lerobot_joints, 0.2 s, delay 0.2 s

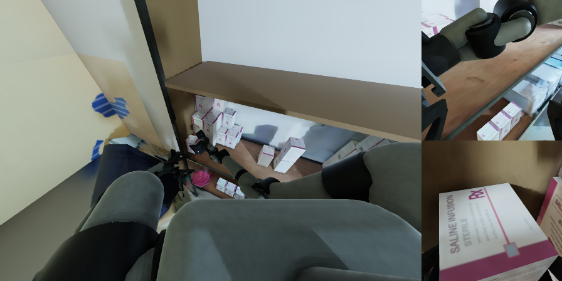R joints -4 -13 -23 -62 -15 0 -24, 597 167 78, 58 75 -32, 79 -61 0, 75. L joints 26 49 5 -108 30 -18 -68, 411 167 122, 30 -94 -15, -95 -30 0, 90. Torso joints 680. Base. Camera 65 62 657, 69 0 -72, 0 -100 0
{"right_j1.pos": -3.9, "right_j2.pos": -12.6, "right_j3.pos": -23.1, "right_j4.pos": -61.7, "right_j5.pos": -15.0, "right_j6.pos": -0.2, "right_j7.pos": -24.3, "right_grip.pos": 83, "left_j1.pos": 25.8, "left_j2.pos": 49.0, "left_j3.pos": 5.3, "left_j4.pos": -107.8, "left_j5.pos": 30.2, "left_j6.pos": -18.0, "left_j7.pos": -68.0, "left_grip.pos": 100, "t1.pos": 680.0, "forward.pos": 0.0, "left.pos": 0.0, "turn_left.pos": 0.0}

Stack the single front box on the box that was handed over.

{"right_j1.pos": -3.9, "right_j2.pos": -12.6, "right_j3.pos": -23.0, "right_j4.pos": -61.8, "right_j5.pos": -15.0, "right_j6.pos": -0.1, "right_j7.pos": -24.3, "right_grip.pos": 65, "left_j1.pos": 25.8, "left_j2.pos": 49.0, "left_j3.pos": 5.3, "left_j4.pos": -107.8, "left_j5.pos": 30.2, "left_j6.pos": -18.0, "left_j7.pos": -68.0, "left_grip.pos": 100, "t1.pos": 680.0, "forward.pos": -0.1, "left.pos": -0.1, "turn_left.pos": 0.0}
